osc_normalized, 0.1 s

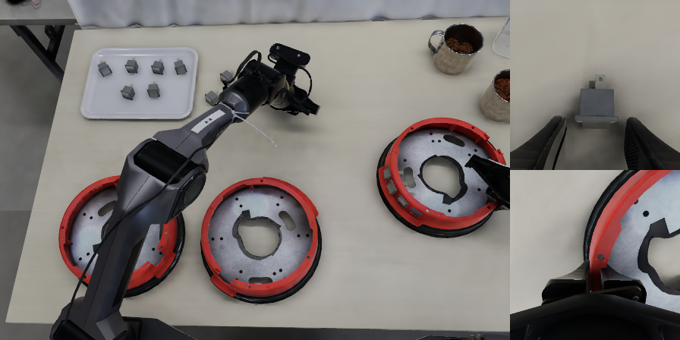R 282 -377 56, -3 -1 -100, 62 78 -3, 9. L 517 12 21, 41 -19 -89, -44 -90 -1, 40. Camera 0 1 853, 38 8 -92, 6 -100 -7

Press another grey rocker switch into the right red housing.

[0.000, 0.000, 0.000, 0.000, 0.000, 0.000, 1.00, 0.000, 0.000, 0.000, 0.000, 0.000, 0.000, 0.22]
